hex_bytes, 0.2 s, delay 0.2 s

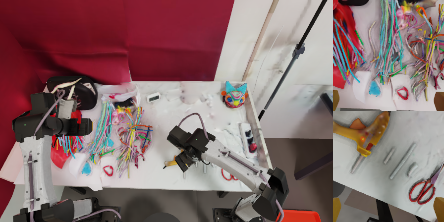R 97 806 316, 11 96 25, 82 -23 53, 93. L -373 671 391, 2 87 49, 100 -2 -1, 94. Camera 981, -2 83 56, 100 2 0

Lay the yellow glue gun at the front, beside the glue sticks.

7D98A57778238749CB000800800800800800800000
